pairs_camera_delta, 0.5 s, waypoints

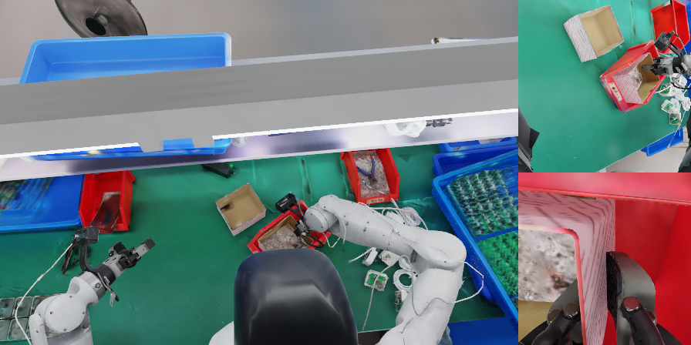R 143 204 1263, -22 34 91, 74 -55 38, 5. L -321 193 958, 46 -47 75, 73 -28 -63, 120. Camera 1305, -1 -43 -90

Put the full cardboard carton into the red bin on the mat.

R: position x=-2 y=+6 z=+13 rotation rx=+0.1 ry=-0.2 rz=+0.1 grip=-5 | L: position x=+0 y=+0 z=+0
